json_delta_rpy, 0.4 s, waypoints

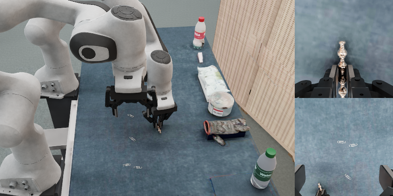R 333 -256 308, 1 2 -100, -100 3 -1, 85. L 427 -28 20, -1 -1 -100, -97 -24 1, 11. Camera 355 -938 983, 2 74 -67, 100 -3 0

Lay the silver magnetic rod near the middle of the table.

{"left": {"position": {"x": 1.0, "y": -1.3, "z": -1.2}, "rotation": {"roll": 0.9, "pitch": -0.5, "yaw": 0.4}, "grip": 0.52}}
